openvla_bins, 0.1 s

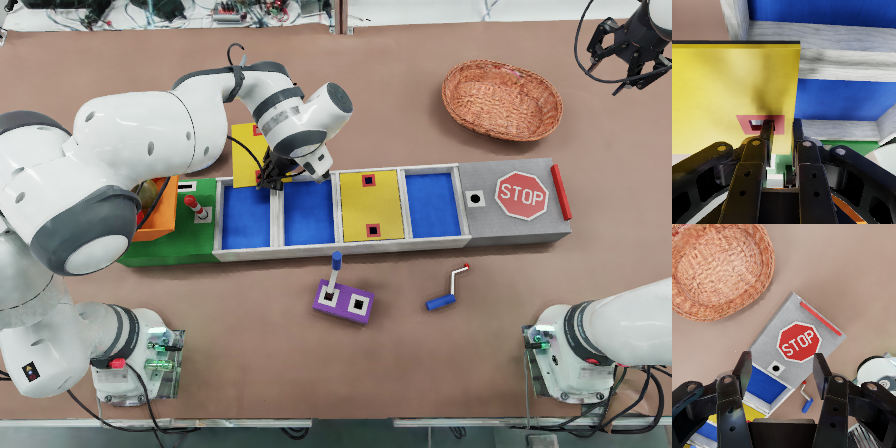R 524 -280 777, 2 35 94, 65 70 -28, 57. L -188 -111 1011, -56 35 75, 12 93 -35, 15. Camera 1036, -2 -34 -94

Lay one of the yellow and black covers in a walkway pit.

128 128 128 128 128 128 173 125 139 124 128 128 129 0
